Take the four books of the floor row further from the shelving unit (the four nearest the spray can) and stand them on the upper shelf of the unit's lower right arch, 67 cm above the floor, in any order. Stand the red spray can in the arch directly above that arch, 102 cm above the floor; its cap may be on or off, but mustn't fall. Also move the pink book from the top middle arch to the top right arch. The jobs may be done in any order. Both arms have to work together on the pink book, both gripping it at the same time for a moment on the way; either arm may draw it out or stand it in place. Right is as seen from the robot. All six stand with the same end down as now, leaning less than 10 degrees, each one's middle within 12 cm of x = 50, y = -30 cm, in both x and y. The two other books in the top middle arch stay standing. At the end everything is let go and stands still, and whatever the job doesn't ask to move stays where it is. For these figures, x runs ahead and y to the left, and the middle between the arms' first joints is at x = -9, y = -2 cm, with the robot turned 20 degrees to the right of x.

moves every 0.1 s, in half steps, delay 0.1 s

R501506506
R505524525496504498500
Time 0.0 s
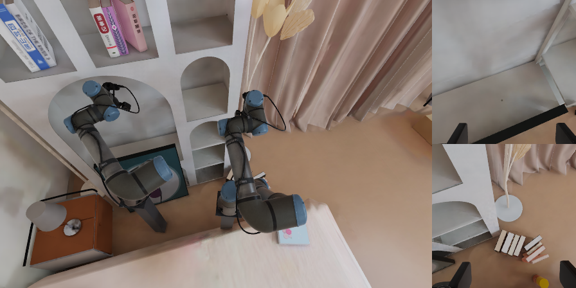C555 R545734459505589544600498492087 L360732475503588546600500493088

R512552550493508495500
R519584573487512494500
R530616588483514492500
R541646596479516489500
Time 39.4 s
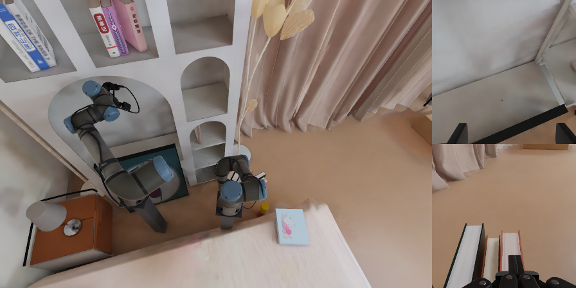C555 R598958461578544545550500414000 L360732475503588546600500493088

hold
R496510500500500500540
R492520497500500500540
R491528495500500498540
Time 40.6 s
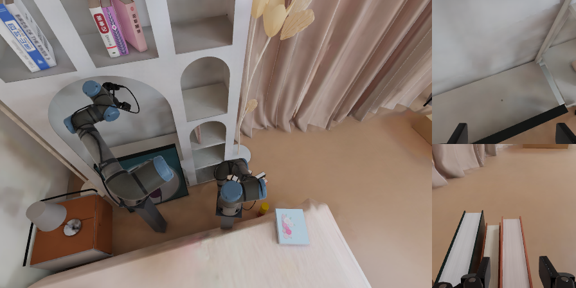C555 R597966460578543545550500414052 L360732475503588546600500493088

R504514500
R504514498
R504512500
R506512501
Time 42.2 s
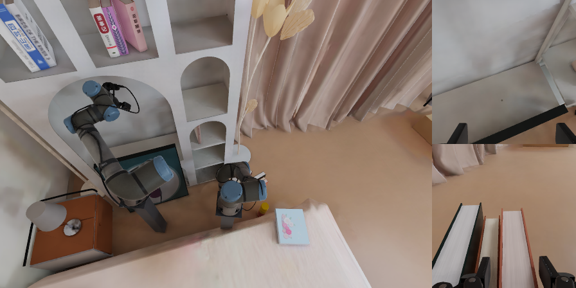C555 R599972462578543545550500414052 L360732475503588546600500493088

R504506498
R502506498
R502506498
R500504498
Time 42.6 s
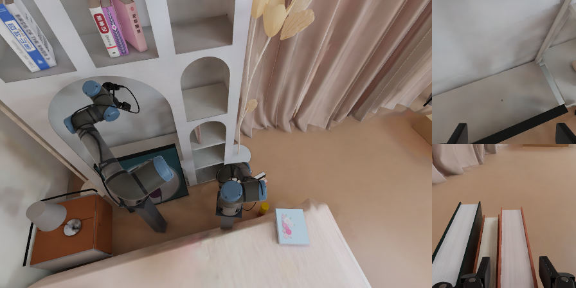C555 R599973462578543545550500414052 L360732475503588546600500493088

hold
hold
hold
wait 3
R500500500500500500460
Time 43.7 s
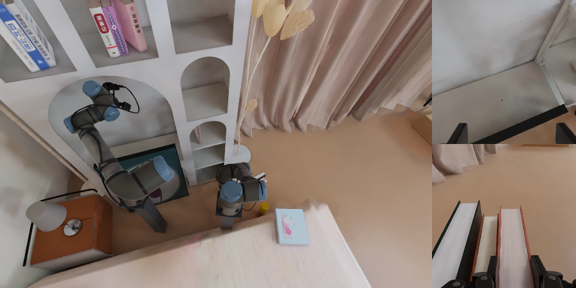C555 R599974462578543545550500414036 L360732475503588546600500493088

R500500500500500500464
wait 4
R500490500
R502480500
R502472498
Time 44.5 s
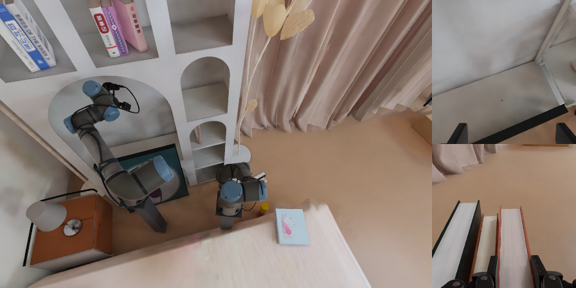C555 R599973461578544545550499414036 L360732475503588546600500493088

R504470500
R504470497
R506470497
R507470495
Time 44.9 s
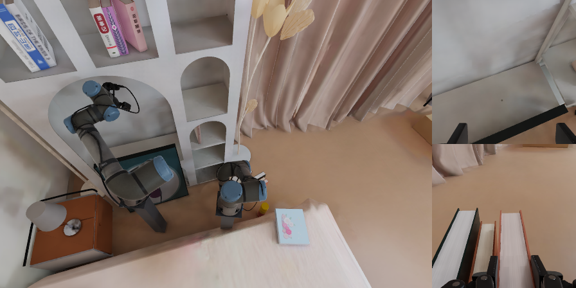C555 R600968460578544545551499414036 L360732475503588546600500493088

R507472495
R504480498
R502490504
R501496506
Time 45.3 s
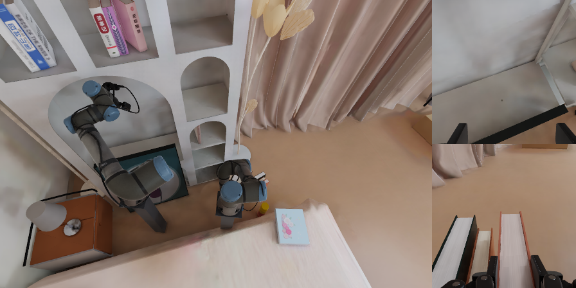C555 R601965458578544545550499414036 L360732475503588546600500493088

R502496504
R502496504
R499496506
R500496504
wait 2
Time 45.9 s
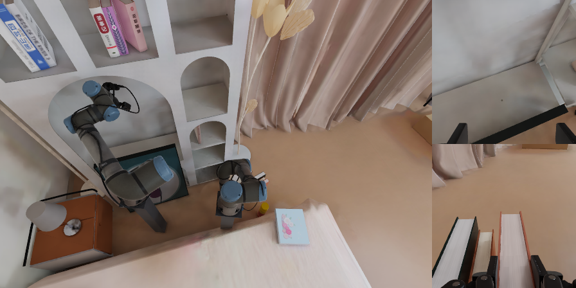C555 R601964459578544545550500414036 L360732475503588546600500493088

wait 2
R502490500
R506462501498496502490
R512422503498490504490
R516378502496486503490
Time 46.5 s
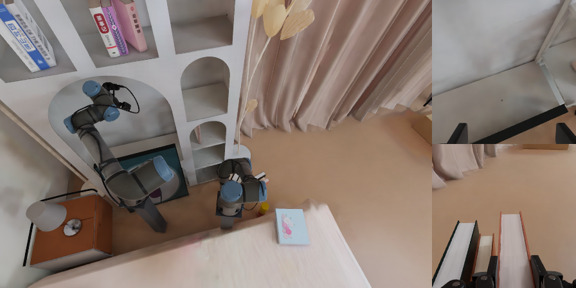C555 R602960459577544546552499414036 L360732475503588546600500493088

R520344498498482502490
R521320492498480498490
R520314488500480496490
R514322486501482494490
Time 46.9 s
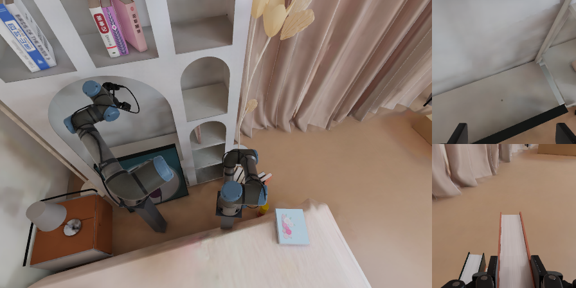C555 R605931458571545554561498421036 L360732475503588546600500493088

R512350483501486494490
R508400487501490494490
R503456494
R500492500
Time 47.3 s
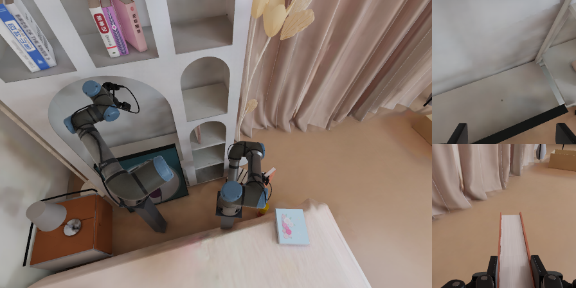C555 R607907456568542560567496426036 L360732475503588546600500493088

hold
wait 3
R495496505500498502490
R489480521498492504490
R477456544493482505490
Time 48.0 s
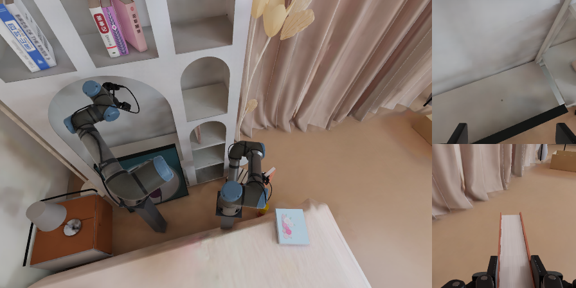C555 R607906456567543561568497427036 L360732475503588546600500493088

R464430562491472507490
R449408568491464511490
R439388567490458513490
R427370556492454513490
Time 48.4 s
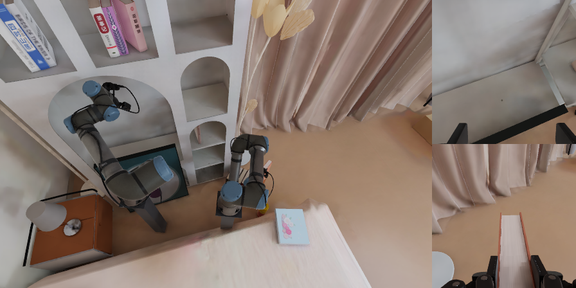C555 R599893467553550569580497441036 L360732475503588546600500493088

R417354540492450513490
R405344519496450514490
R402338498498448514490
R398342478501450512490
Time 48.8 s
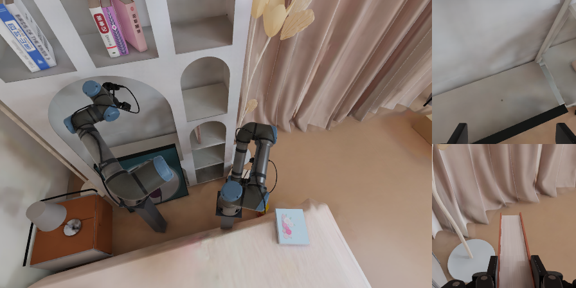C555 R584866473524556579595503469036 L360732475503588546600500493088

R400350462503454510490
R405368452505460511490
R417390450505466509490
R437416456503474506490
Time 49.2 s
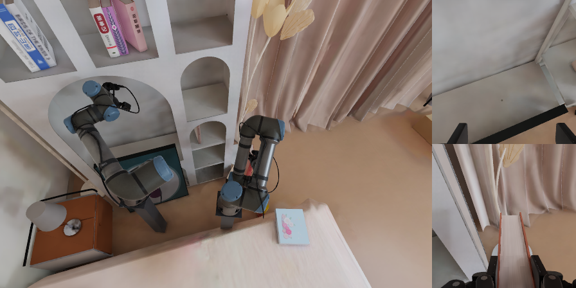C555 R566840467497555583599510497036 L360732475503588546600500493088

R459448471502484504490
R483476488502494502490
R496494498
hold
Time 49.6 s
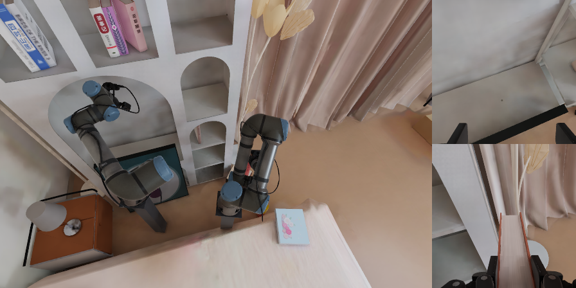C555 R559831462488554583599512506036 L360732475503588546600500493088

hold
hold
R487496506500496500490
R454478529504486498490
R404450557509472495490
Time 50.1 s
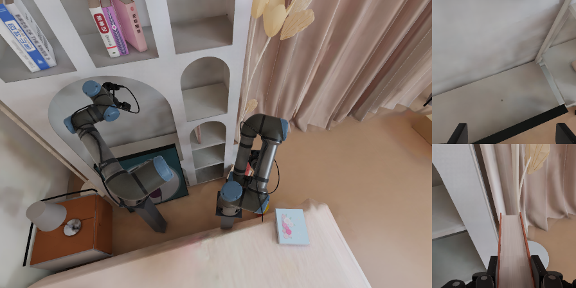C555 R558830463487554583599512508036 L360732475503588546600500493088

R356424575513460492490
R320408573515452492490
R298400556517450494490
R294400536519450496490
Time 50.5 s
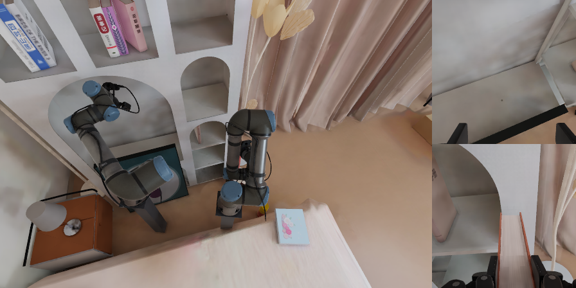C555 R531817475468548581594506533036 L360732475503588546600500493088

R309408513518454498490
R345424497514462500490
R400450492510476499490
R456476497504490498490
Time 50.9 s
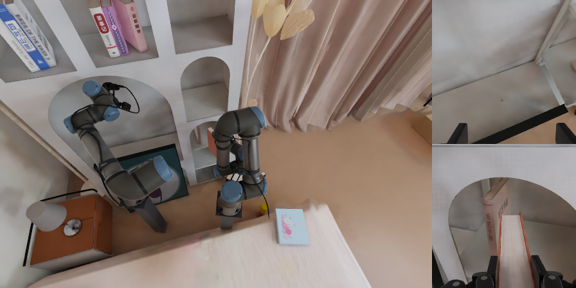C555 R499802477447541574582501558036 L360732475503588546600500493088

R492494499
hold
hold
hold
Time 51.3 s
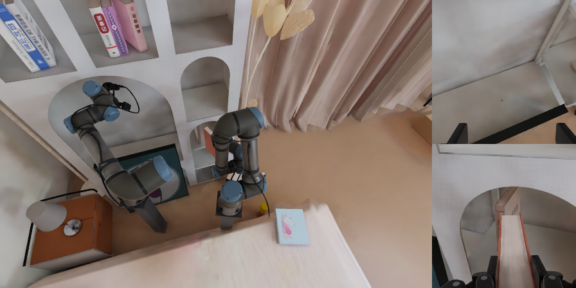C555 R495800477445541573580500560036 L360732475503588546600500493088

R497500510502502500490
R488506533502508500490
R476512564502518500490
R461516588502526500490
R450516597506530501490
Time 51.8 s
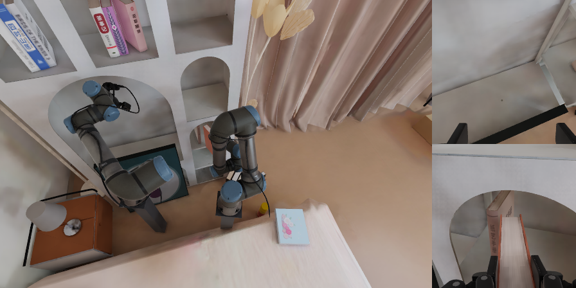C555 R493801484451540577584499554036 L360732475503588546600500493088

R438514593508532503490
R436510581509530505490
R436504565509528507490
R446502546509522505490
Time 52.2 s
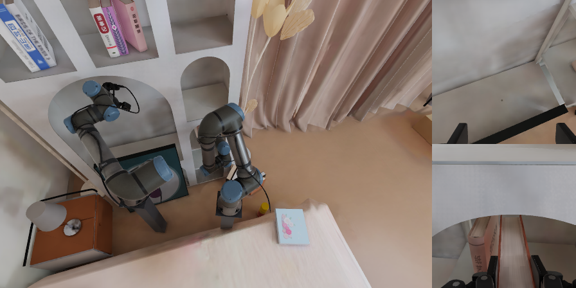C555 R482804501466535587593499537036 L360732475503588546600500493088

R463500526505516505490
R485500510502506502490
hold
hold
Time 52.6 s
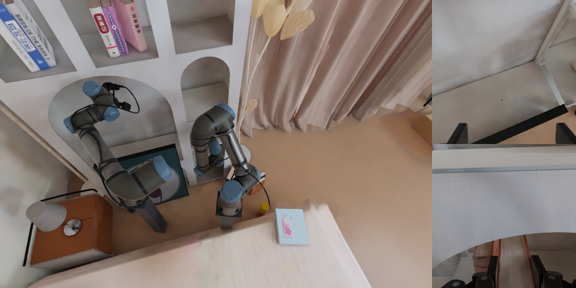C555 R476804505473532591596500529036 L360732475503588546600500493088

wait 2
R500502500
R500510500
R500514500
R500512500
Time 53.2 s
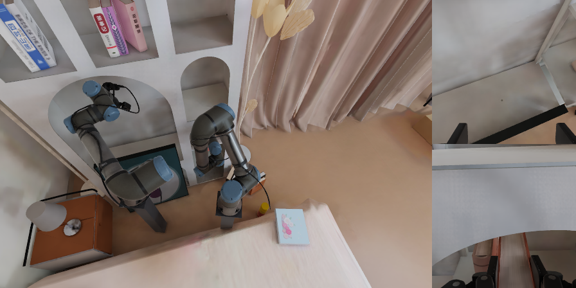C555 R476804505473532591596500529036 L360732475503588546600500493088

R500504500
hold
hold
hold
R500500500500500500517
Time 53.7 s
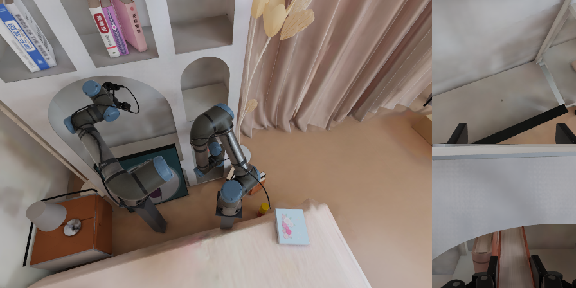C555 R476805505473532591596500529036 L360732475503588546600500493088

R500496500500500500517
R500496500500500500517
R500500500500500500510
hold
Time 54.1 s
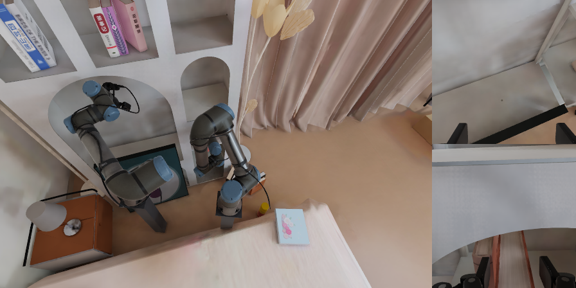C555 R476804505473531591596500529053 L360732475503588546600500493088

hold
hold
hold
R503546474490498497500
R519640414469496490500
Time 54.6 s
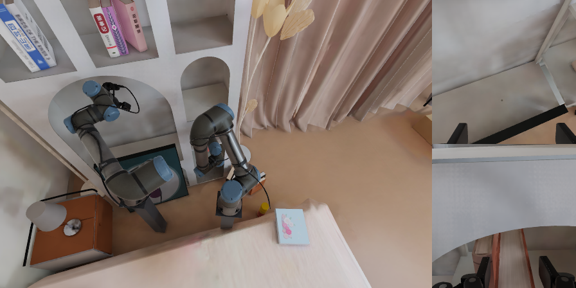C555 R476806505473532591596500529052 L360732475503588546600500493088

R540708356450494484500
R545680360452494484500
R527588425475496491500
R507522479492500497500
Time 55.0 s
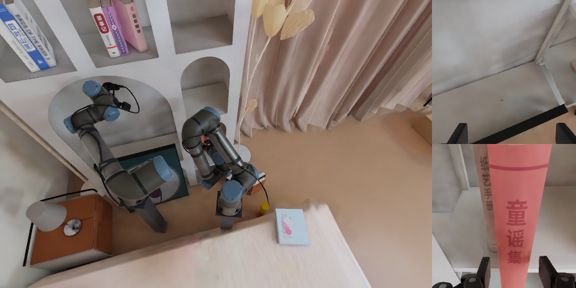C555 R482835484474556579595500532052 L360732475503588546600500493088

hold
hold
hold
hold
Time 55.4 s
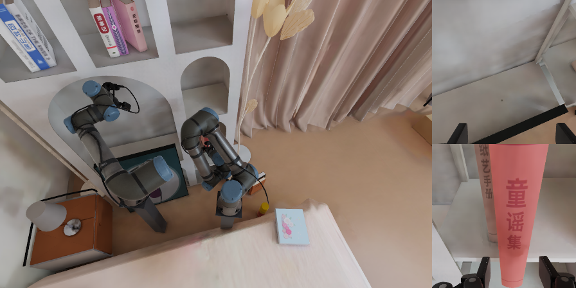C555 R483836483474558578595500531052 L360732475503588546600500493088

R500500500500500500460
R500500500500500500460
R500500500500500500460
R500500500500500500466
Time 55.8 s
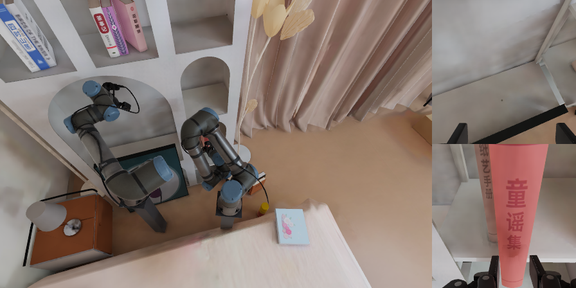C555 R483836483474558578595500531025 L360732475503588546600500493088

R500500500500500500483
R500500500500500500490
hold
hold
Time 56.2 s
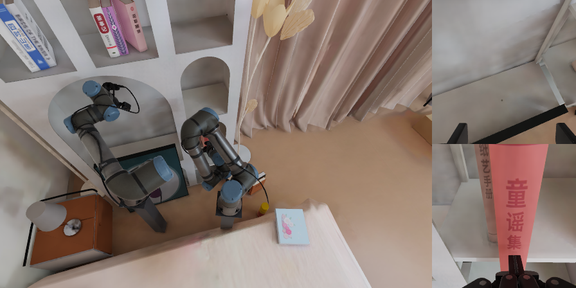C555 R483836483474558578595500531000 L360732475503588546600500493088

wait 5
R497506510
R494514517
R493512527500502500500
R492508529
R492502531
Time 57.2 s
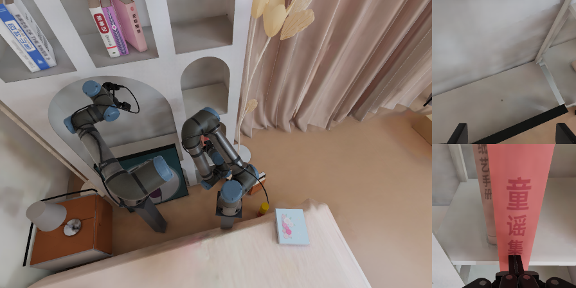C555 R482838486475558578595500531000 L360732475503588546600500493088

R490500531
R490500531502502500500
R490500533
R492500533
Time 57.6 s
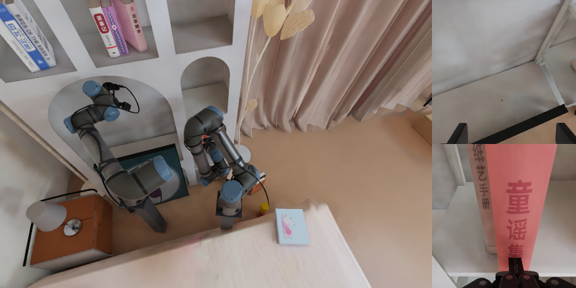C555 R480838491475557578595500530000 L360732475503588546600500493088

R492500531
R490500531
R490500531
R490500533502502500500
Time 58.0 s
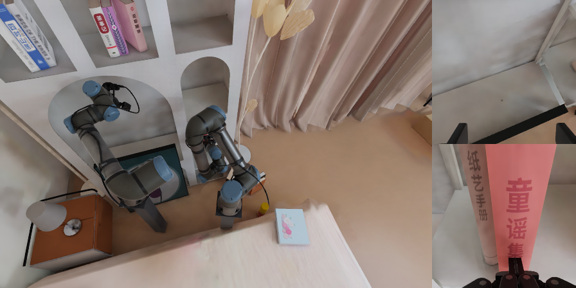C555 R478839497476557578595500530000 L360732475503588546600500493088

R492500533
R492500533
R492502531
R490500531
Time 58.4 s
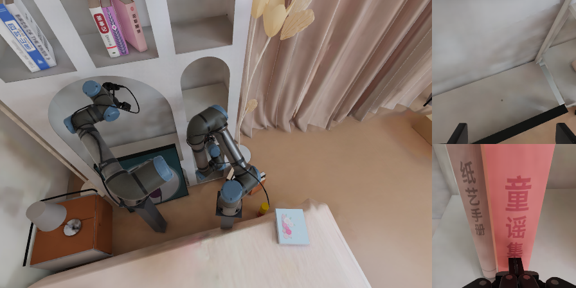C555 R477839503476557579596499529000 L360732475503588546600500493088

R492500529
R495500522
R496498520
R494498519502502502500
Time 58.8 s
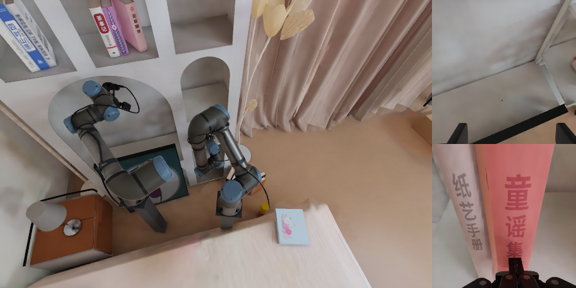C555 R475839507476557579596499529000 L360732475503588546600500493088

R494498519
R500494502
R506490487
R508480481
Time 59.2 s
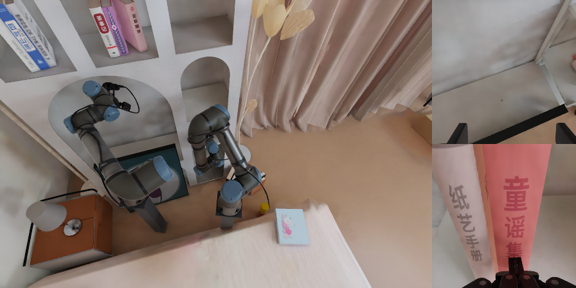C555 R475838509476556579596500528000 L360732475503588546600500493088

R504474484
R504470486
R504470486
R503482492
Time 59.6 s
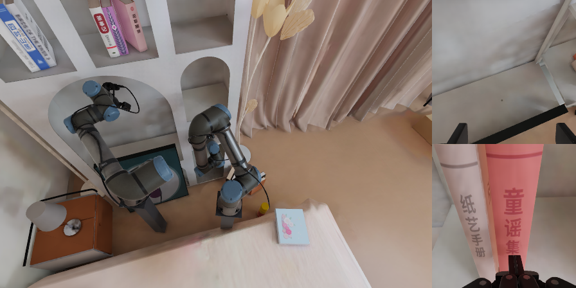C555 R476834506476556580596500528000 L360732475503588546600500493088

R500492498
hold
hold
R524526503494506499500
R588594503482524500500
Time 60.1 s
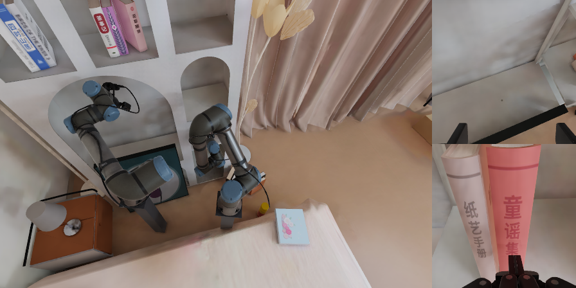C555 R476832505477556579596500528000 L360732475503588546600500493088

R673680489468548502500
R737740458457566505500
R666664462471546503500
R661654437471546505500
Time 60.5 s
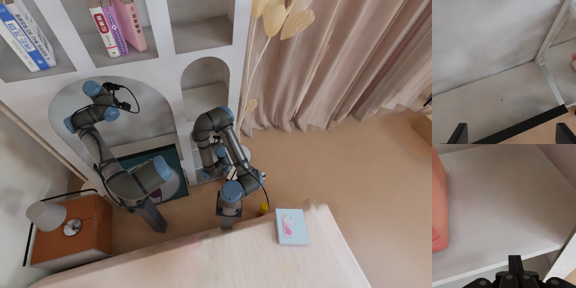C555 R506863501498571571600504499000 L360732475503588546600500493088

R651644422473546505500
R656646412473548505500
R570566454488522501500
R518516488
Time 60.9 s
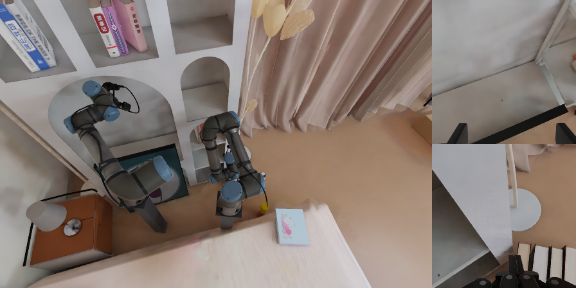C555 R532887489513581557596505472000 L360732475503588546600500493088

hold
hold
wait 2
R508512503498502502500
R533548510494512503500
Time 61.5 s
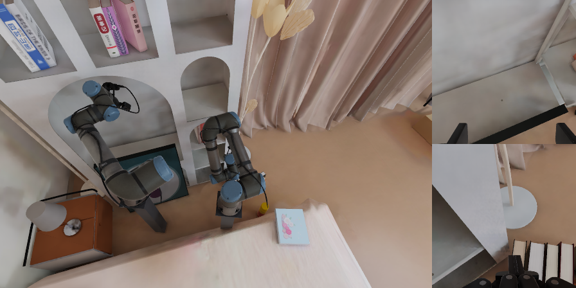C555 R533889488514581556595504471000 L360732475503588546600500493088

R568598518487524505500
R606646521481536506500
R637678515477544509500
R661696503476552513500
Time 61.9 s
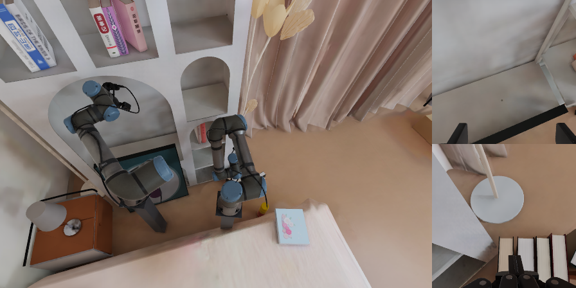C555 R546907492520586547589504455000 L360732475503588546600500493088

R673700487476556515500
R675692469476556515500
R665674453478552515500
R641648447480546516500
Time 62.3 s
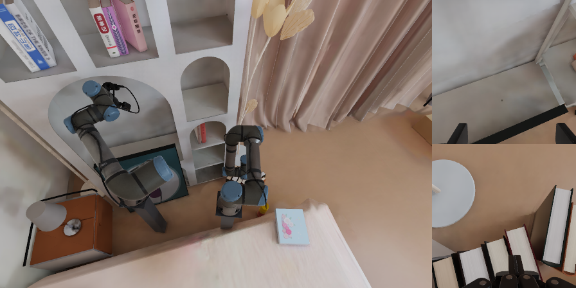C555 R577943490524594525568502427000 L360732475503588546600500493088

R609612451486536512500
R567570464491522509500
R529532479496510503500
R505510491
